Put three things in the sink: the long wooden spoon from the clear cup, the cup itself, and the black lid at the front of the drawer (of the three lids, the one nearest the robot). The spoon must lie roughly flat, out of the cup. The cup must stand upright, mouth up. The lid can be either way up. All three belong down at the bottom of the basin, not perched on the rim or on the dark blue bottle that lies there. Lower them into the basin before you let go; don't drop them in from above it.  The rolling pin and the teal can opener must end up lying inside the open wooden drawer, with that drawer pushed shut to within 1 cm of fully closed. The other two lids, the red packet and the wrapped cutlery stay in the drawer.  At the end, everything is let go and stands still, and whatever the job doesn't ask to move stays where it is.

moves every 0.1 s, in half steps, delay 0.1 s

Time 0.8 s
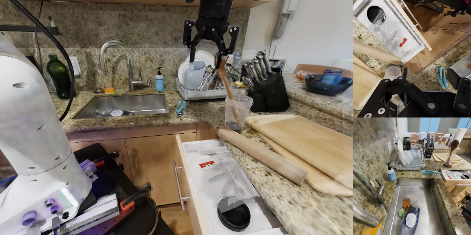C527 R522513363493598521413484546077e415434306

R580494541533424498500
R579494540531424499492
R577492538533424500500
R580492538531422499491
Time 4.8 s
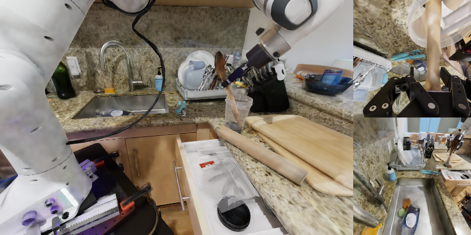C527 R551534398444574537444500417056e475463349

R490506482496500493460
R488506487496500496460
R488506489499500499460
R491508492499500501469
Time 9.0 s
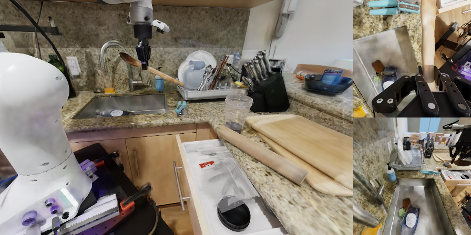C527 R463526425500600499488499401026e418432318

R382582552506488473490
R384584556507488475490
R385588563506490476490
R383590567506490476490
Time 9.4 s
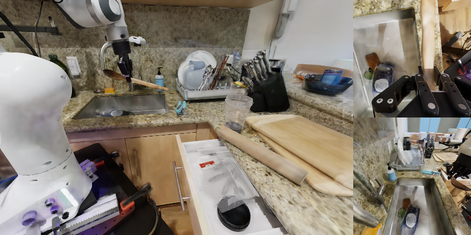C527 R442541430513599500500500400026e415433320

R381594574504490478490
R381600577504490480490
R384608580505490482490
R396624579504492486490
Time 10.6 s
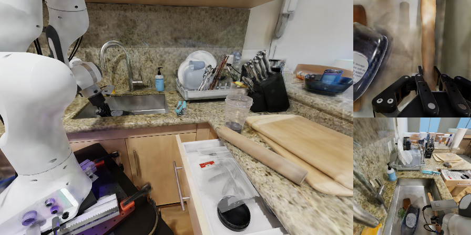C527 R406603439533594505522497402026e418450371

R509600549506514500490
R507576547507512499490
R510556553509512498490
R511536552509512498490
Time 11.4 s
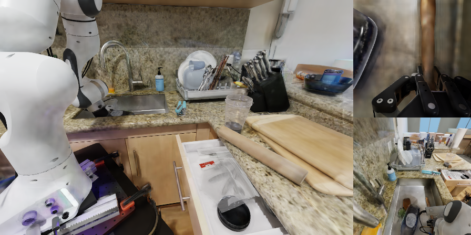C527 R405622440533594503521496402026e417463384

R514498549510512499490
R512500540507510499490
R508502530504506499490
R504504513
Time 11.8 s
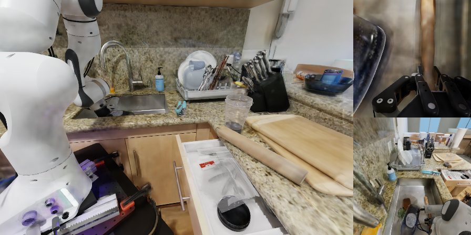C527 R407621445533594505517500402026e417464385

R501504501
hold
R502498496
R503496497
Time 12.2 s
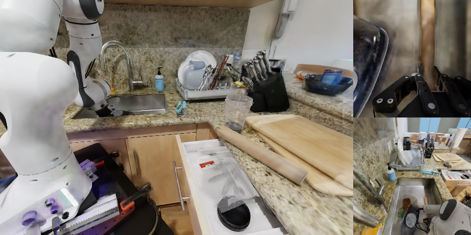C527 R407622446533594505516500401026e417465386

R501494499
R501494499
R503496497
R503496497
R500496497
R500496497
R499496499
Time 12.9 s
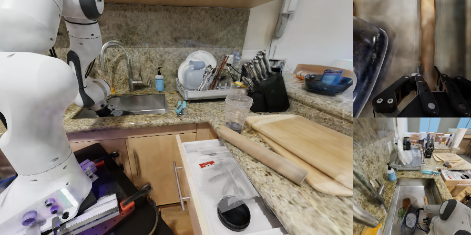C527 R407622446534594505516500401026e417465386

R499496499
R499496499
R499496499
R500496500
R501496499
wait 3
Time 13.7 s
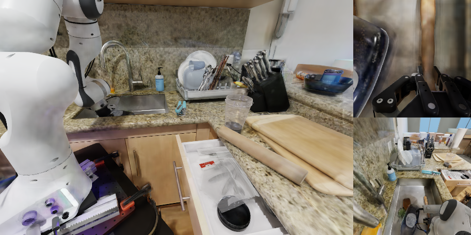C527 R407622446534594505516500401026e417465386

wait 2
R500498497500500500520
R500498497500500500520
R499496499500500500520
R499496499500500500512
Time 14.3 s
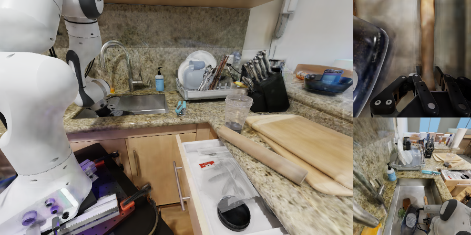C527 R407621446534594505516500401039e417464386

R489472497
R480450496
R469412493500504503500
R464380489498508504500
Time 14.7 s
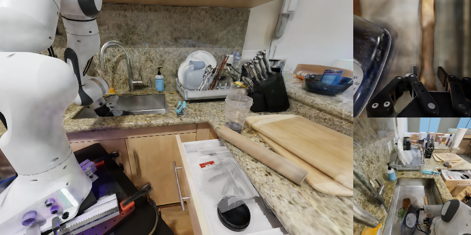C527 R406618446534594507517501401046e417462383

R468346485497514511500
R474324483498520515500
R483312481498524518500
R488308478499528520500
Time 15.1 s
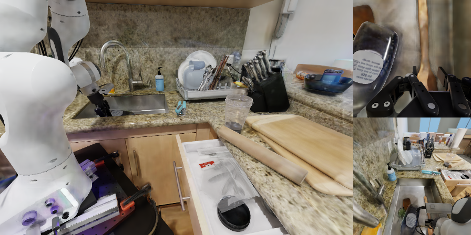C527 R400597446531595504510501400046e417450371

R510314469499530520500
R530320462500532521500
R571346450502532520500
R602366441503532519500
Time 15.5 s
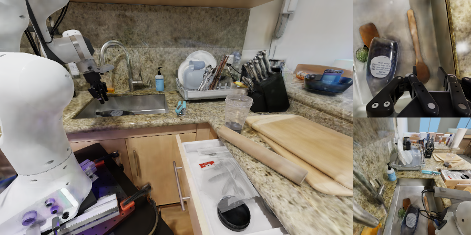C527 R401569443523597499494500400046e416439351

R631400431503528516500
R647426427505526514500
R656444428506524513500
R657454429506524513500
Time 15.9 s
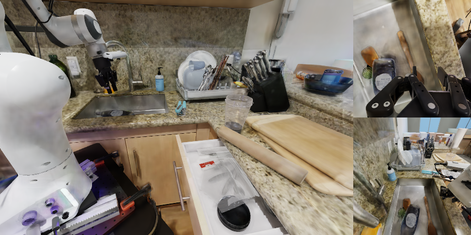C527 R422554434518598496479500402046e413433331

R654458432506522513500
R651458435506522513500
R651456438508522512500
R651456440508522512500
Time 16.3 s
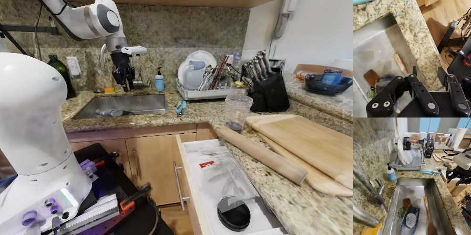C527 R447548422514599495468500405046e412433320

R652456442508522512495
R655456445508522512495
R657456445508522512500
R661454449508522512500
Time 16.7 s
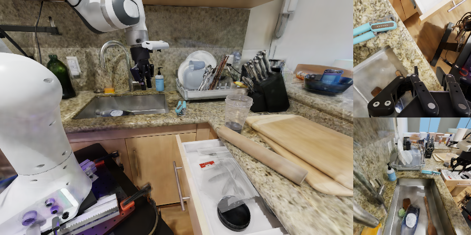C527 R471543410510599496457501410041e413433314

R667452453507522510500
R671452454505520509500
R677454457505520509500
R682460458504520507500
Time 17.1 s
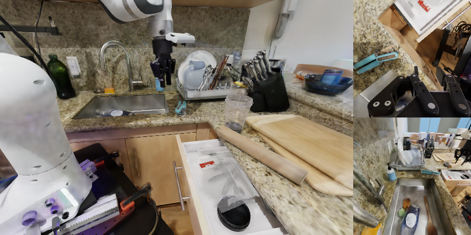C527 R493536399506600498446502416041e415433314

R686462459502522509500
R689466459502522509500
R693474461502520509500
R695482463504520510500
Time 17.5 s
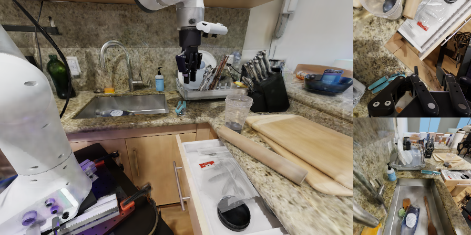C527 R517529388504600499437502422041e422433319

R690506464502514509500
R689528465504510507500
R660542478503504506500
R631546487
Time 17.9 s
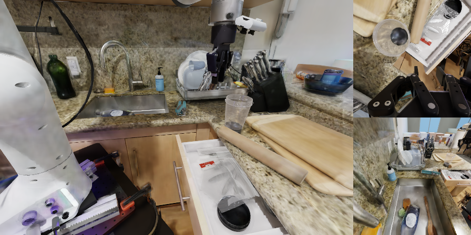C527 R541529378501600500431501427041e434434327

R592532504
R562518515
R541506519
R531500520
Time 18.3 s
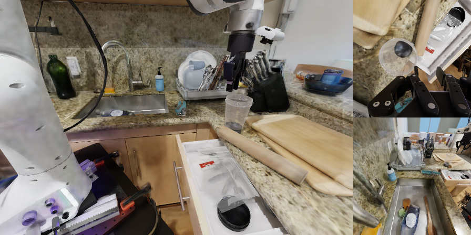C527 R551534376500600498431499428041e443437333

R526498517
R525500516
R523504511
R518506505
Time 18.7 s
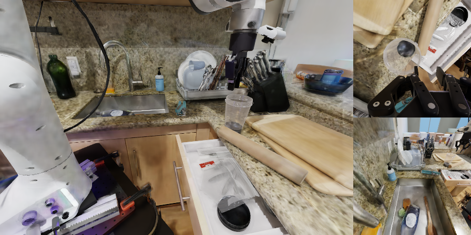C527 R553533377500600500431500427041e444438334

R511506503
R506502500
hold
R497496500
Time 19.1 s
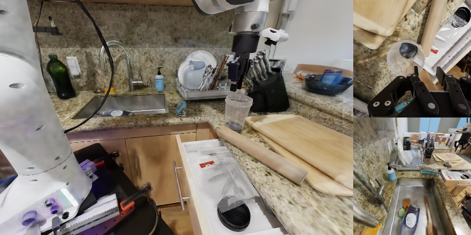C527 R555534378500600500431500427041e446439336

R496496498
R496498498
R493498498
R493498498
R494498500
R494498500
R494498500
R494498500
R496500498
R496502498
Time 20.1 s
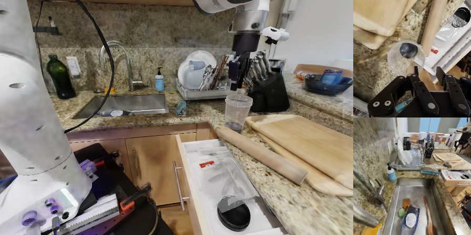C527 R555533378500600500431500427041e446439336

R496502498
R496502498
hold
hold
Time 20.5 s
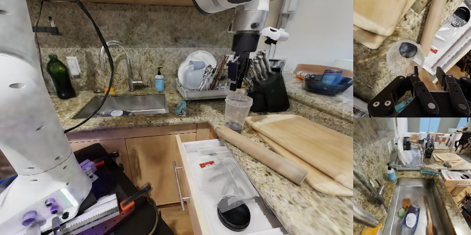C527 R554533378499600500431500427041e446439336

hold
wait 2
R504522502499500499495
R504542502499500499495
R505566503499500499495
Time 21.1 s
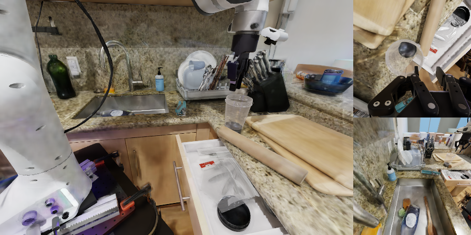C527 R554534377499600500431499427038e446439336

R510584505
R514580506
R515572508
R516558509
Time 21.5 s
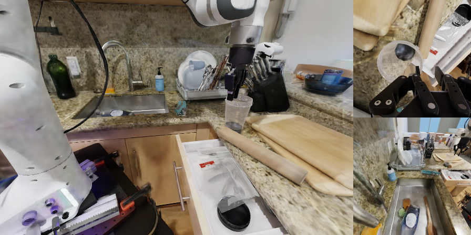C527 R553543377499600499431499428035e447439337

R516548509
R515532508
R515520508
R515512508
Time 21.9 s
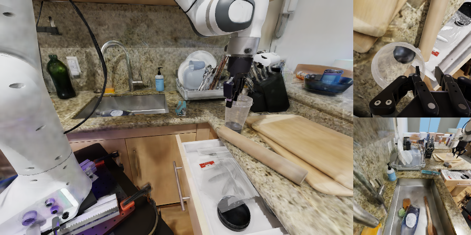C527 R553549377499600499431498428035e449440338

R515510508
R515510508503500497466
R515510508503500497466
R512510505501500499469
